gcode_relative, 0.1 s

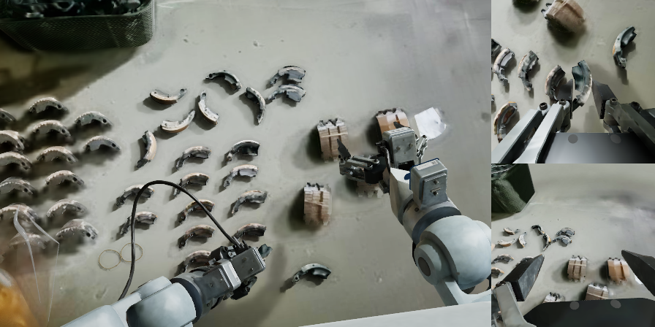R 413 -197 219, 79 15 -59, 17 -98 -1, 101. L 247 5 60, 32 -53 -79, -92 -38 -12, 24. Camera 113 43 1194, 27 -3 -96, -12 -99 0

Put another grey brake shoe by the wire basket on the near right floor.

T2 G91 G1 X-9.9 Y-4.2 Z-7.8 A-0.1 B0.0 C-2.0 S0.0
